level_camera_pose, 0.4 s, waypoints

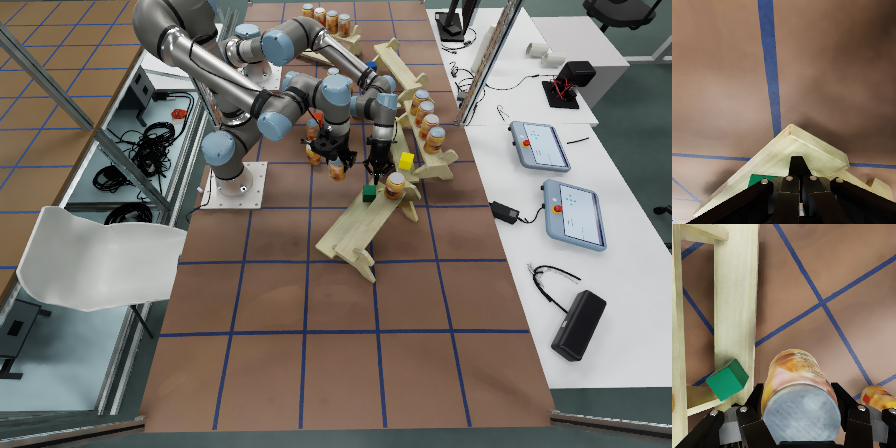R -2 797 687, 0 100 1, -85 -1 53, 65. L 152 946 729, -8 82 -56, 100 9 -1, 0. Camera 1005, -1 87 49, 100 1 0
R499699422500600501415499553065 L538737432492582444600509499000

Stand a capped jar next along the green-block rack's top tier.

R530700398500600501418500557025 L538737433491583444600510499000
